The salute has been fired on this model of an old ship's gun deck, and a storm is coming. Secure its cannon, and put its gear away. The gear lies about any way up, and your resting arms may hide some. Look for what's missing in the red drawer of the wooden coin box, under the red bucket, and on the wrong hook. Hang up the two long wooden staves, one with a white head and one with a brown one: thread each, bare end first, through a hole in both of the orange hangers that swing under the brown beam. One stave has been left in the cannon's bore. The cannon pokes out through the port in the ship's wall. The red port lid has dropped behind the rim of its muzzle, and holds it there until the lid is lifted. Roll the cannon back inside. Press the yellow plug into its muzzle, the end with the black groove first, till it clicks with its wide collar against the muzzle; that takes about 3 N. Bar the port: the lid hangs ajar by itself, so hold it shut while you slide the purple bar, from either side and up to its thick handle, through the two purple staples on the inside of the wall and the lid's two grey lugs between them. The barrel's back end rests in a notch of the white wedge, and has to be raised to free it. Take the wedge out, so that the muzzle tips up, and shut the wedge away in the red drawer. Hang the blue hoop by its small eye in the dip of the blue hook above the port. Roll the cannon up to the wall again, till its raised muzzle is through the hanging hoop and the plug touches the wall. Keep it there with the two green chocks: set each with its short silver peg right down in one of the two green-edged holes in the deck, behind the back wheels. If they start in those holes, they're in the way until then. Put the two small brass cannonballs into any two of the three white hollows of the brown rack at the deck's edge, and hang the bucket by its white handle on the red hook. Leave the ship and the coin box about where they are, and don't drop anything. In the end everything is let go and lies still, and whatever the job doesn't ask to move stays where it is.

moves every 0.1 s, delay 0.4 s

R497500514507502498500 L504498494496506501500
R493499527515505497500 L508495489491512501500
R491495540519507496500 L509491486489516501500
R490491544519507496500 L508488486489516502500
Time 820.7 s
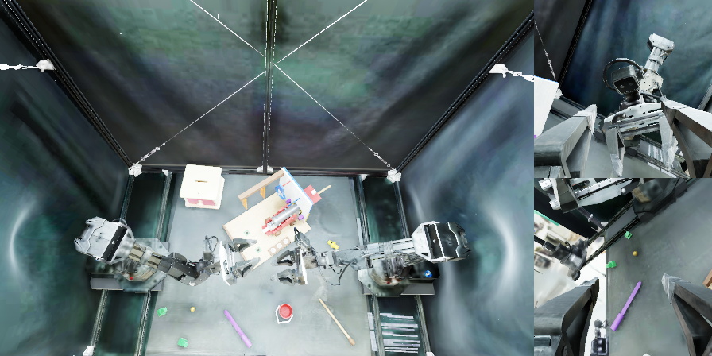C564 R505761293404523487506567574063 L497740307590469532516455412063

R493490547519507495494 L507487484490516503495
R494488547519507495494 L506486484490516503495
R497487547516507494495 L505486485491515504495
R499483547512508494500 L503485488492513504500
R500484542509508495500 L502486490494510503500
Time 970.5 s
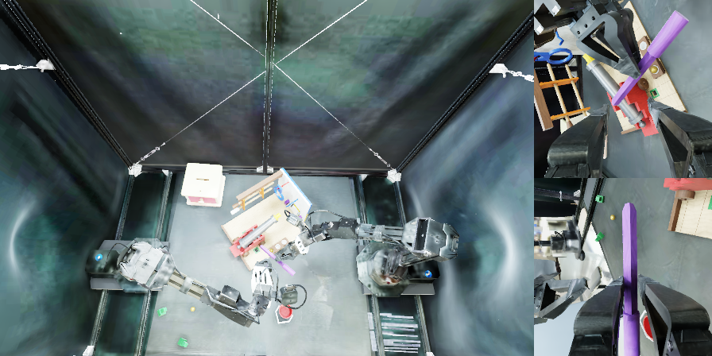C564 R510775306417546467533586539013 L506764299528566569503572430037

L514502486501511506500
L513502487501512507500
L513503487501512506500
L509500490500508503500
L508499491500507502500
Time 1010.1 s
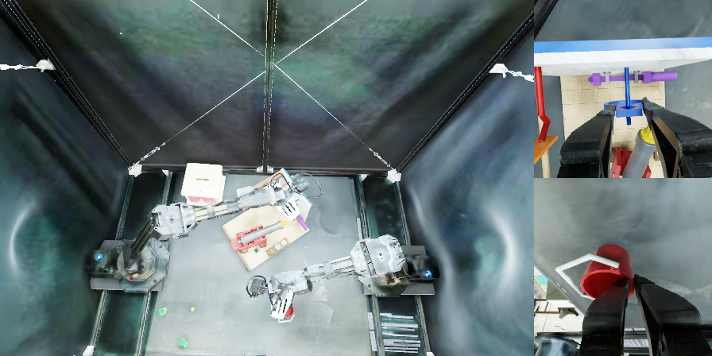C564 R524798271521596482530511595004 L525773356539589523557496418025

L500503500
L499503500
L500502499
L500502499
L500503500
L500502499
L500502499
hold
L500503499
L500503499
R501498502500492501496 L500502499500500500514
R502497504501484501496 L500503499500500500513
R502495504502478501496 L494489496500500500511
R502494502502476501496 L489470494
R502494503501478501496 L479468487500501499500
R503495503501480500496 L472472479
R502497503501484500496 L475480479500501498500
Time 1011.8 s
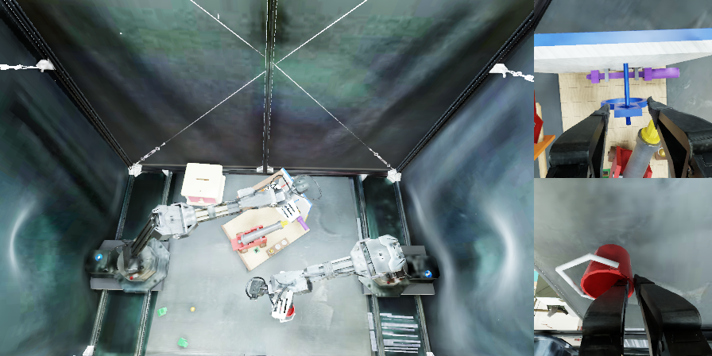C564 R524797272522596485520511597004 L525775355537590522557497418036

R501496502501485500496 L475487478501502499500
R501496502501485500496 L473492477
R501495503502484500496 L469493475501502499500
R502497502501489499496 L480492485
R502497502501489499496 L480493486500501499500
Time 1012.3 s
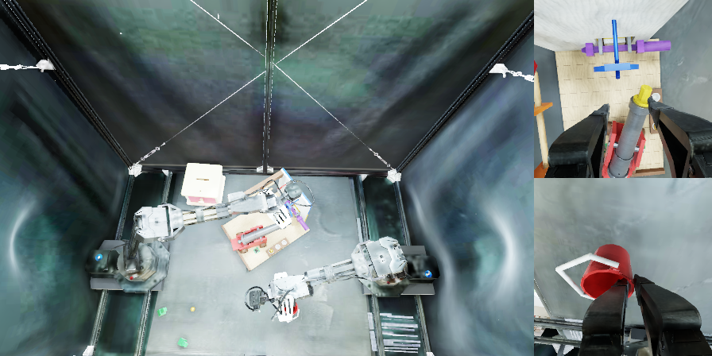C564 R525795273524597494488509599004 L515771346535591520555497417037

R501496502501487499496 L476495482
R501495502501484499496 L471495477501501499500
R500497501501489499496 L481494483
R500497501501489499496 L481496483501502499500
R501496502501487499496 L476498483500501500500
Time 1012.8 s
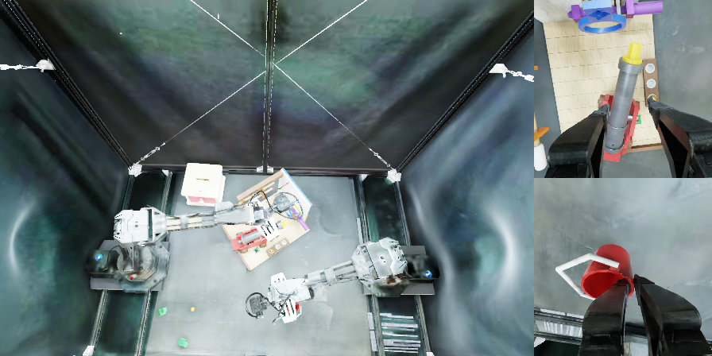C564 R525793274525597500470508595004 L504772336534592519553497415037

R501496503501485498496 L472498478500501500500
R501497502501490498496 L481497485
R501496502501489498496 L481498484500501500500
R500496503501487497496 L477501482500501500500
R500495503501485496496 L472502477500502500500
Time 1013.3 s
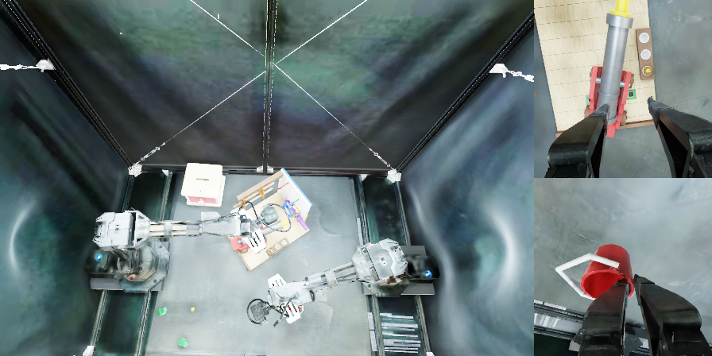C564 R525791275525597506453507588004 L493774325533593517551498414037

R500495504502485496496 L471504473500503501500
R500497504502485495496 L471506474
R500498504502485495496 L471508476501502501500
R500499505502486495496 L472509475
R500499505502486495496 L472511476500502501500
